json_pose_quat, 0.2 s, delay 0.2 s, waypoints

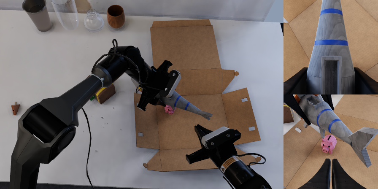R 242 -164 143, 78 43 -44, 48 -88 0, 1. L 352 -68 133, -4 -56 -83, -85 46 -27, 54. Camera -3 3 857, 44 1 -90, 5 -100 2
{"right": {"position": [0.242, -0.164, 0.143], "rotation": [0.130, -0.823, -0.213, -0.511], "gripper": 0.001}, "left": {"position": [0.352, -0.068, 0.133], "rotation": [0.158, 0.456, -0.840, 0.247], "gripper": 0.054}}

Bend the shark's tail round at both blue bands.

{"right": {"position": [0.268, -0.175, 0.159], "rotation": [0.134, -0.819, -0.210, -0.516]}, "left": {"position": [0.352, -0.069, 0.133], "rotation": [0.157, 0.455, -0.841, 0.248], "gripper": 0.038}}
